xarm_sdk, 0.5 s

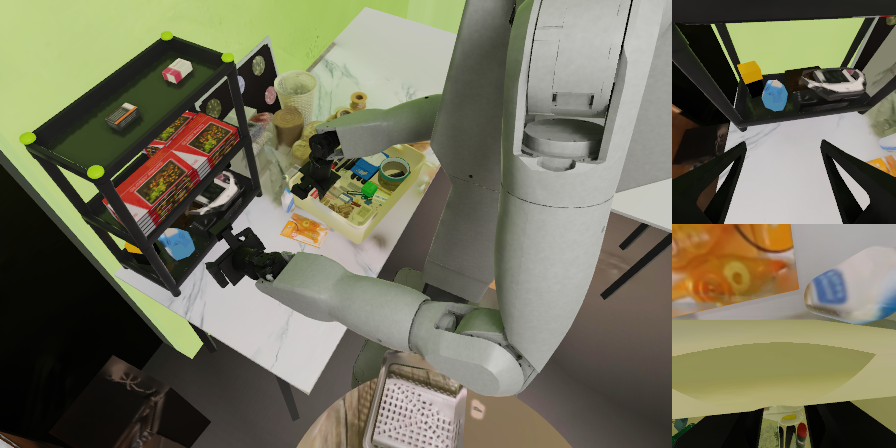R 451 -53 26, 13 7 -99, 98 -19 11, 36. L 517 289 147, 84 -18 -51, -21 -98 1, 89. Camera 47 654 1022, 25 -52 -82, -90 -44 0
right.set_servo_cartesian([450.9, -52.6, 25.7, 173.6, -5.5, 79.8])
right.set_gripper_position(342)
left.set_servo_cartesian([516.6, 288.9, 146.6, 179.4, -59.4, -11.5])
left.set_gripper_position(836)

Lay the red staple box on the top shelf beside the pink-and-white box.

right.set_servo_cartesian([451.8, -50.8, 52.5, 173.0, -6.0, 80.0])
right.set_gripper_position(197)
left.set_servo_cartesian([516.4, 288.8, 146.4, 179.3, -59.5, -11.5])
left.set_gripper_position(850)
